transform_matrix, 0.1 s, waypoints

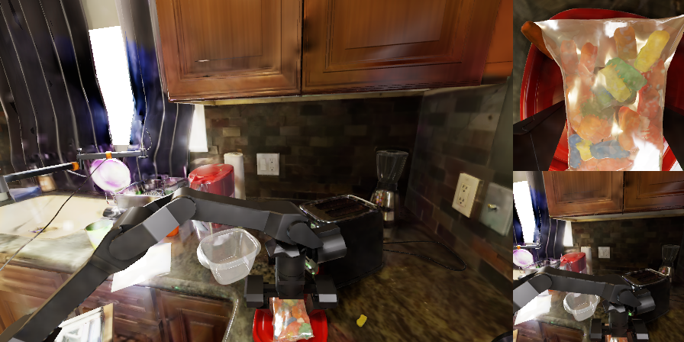R 464 -125 20, 8 11 -99, 83 -56 0, 70. Camera 223 -399 449, 51 82 -26, 85 -53 -3
matrix: 0.556 0.827 0.080 0.464 0.820 -0.562 0.113 -0.125 0.139 0.002 -0.990 0.020; gripper: 0.070

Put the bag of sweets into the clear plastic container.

matrix: 0.555 0.828 0.080 0.457 0.821 -0.560 0.113 -0.115 0.138 0.003 -0.990 0.057; gripper: 0.061
